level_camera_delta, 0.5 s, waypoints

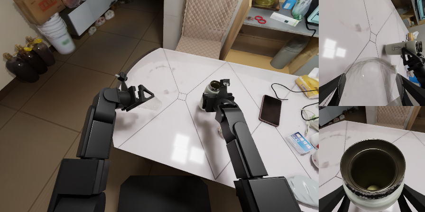R 229 517 361, -5 49 87, 100 1 5, 66. L -61 492 324, 71 59 38, 67 -74 -8, 83. Base. Camera 633, 0 86 51, 100 1 0

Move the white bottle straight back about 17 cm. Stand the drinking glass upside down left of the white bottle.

R514503543500500500482 L504487501497496463479 B500500500
